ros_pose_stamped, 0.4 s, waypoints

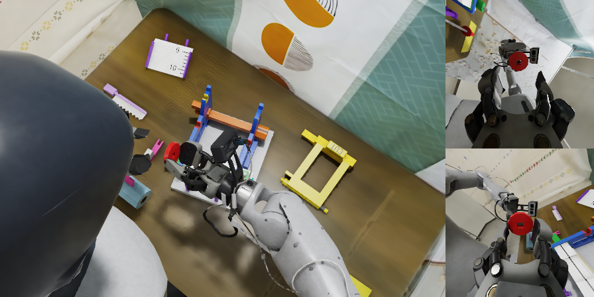R 296 34 259, -4 100 1, 83 4 -55, 49. L 274 94 258, 41 -91 6, 52 29 81, 67. Camera 113 -203 1105, 28 19 -94, 55 -83 0
right_pose: {position: {x: 0.2959, y: 0.0345, z: 0.2592}, orientation: {x: -0.612, y: -0.344, z: -0.324, w: 0.634}}
right_gripper: {position: 0.0490}
left_pose: {position: {x: 0.2744, y: 0.0943, z: 0.2579}, orientation: {x: 0.592, y: 0.343, z: -0.077, w: 0.725}}
left_gripper: {position: 0.0673}

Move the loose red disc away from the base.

right_pose: {position: {x: 0.2976, y: 0.0353, z: 0.2631}, orientation: {x: -0.609, y: -0.345, z: -0.327, w: 0.635}}
right_gripper: {position: 0.0061}
left_gripper: {position: 0.0681}
